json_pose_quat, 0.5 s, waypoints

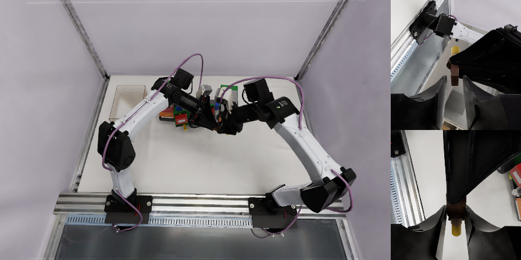R 228 -70 280, 13 79 -60, 96 -25 -13, 26. L 241 -44 282, -28 -88 -39, 3 -41 91, 24. Camera -173 12 956, 50 1 -87, 2 -100 -1
{"right": {"position": [0.228, -0.070, 0.280], "rotation": [0.319, -0.725, -0.523, -0.316], "gripper": 0.026}, "left": {"position": [0.241, -0.044, 0.282], "rotation": [0.540, 0.830, -0.066, -0.125], "gripper": 0.024}}

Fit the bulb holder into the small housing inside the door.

{"right": {"position": [0.228, -0.070, 0.281], "rotation": [0.318, -0.725, -0.521, -0.317], "gripper": 0.000}, "left": {"position": [0.241, -0.044, 0.280], "rotation": [0.537, 0.832, -0.067, -0.123], "gripper": 0.000}}
